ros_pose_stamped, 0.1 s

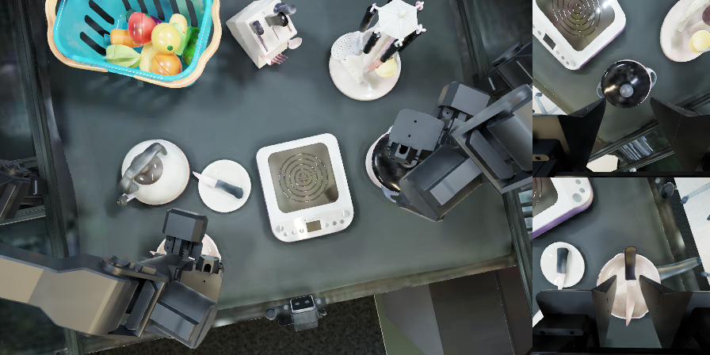R 199 -172 68, 5 22 -97, 90 -43 -5, 32. L 110 226 136, -3 0 -100, -80 59 2, 65. Camera 125 -28 702, -7 2 -100, 22 97 0
right_pose: {position: {x: 0.1992, y: -0.1721, z: 0.0682}, orientation: {x: -0.842, y: -0.527, z: -0.080, w: 0.080}}
right_gripper: {position: 0.0324}
left_pose: {position: {x: 0.1102, y: 0.2258, z: 0.1356}, orientation: {x: 0.451, y: -0.893, z: -0.006, w: 0.012}}
left_gripper: {position: 0.0648}

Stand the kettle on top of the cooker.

right_pose: {position: {x: 0.1993, y: -0.1737, z: 0.0821}, orientation: {x: -0.804, y: -0.580, z: -0.093, w: 0.094}}
right_gripper: {position: 0.0404}
left_pose: {position: {x: 0.1102, y: 0.2258, z: 0.1355}, orientation: {x: 0.451, y: -0.893, z: -0.006, w: 0.011}}
left_gripper: {position: 0.0649}
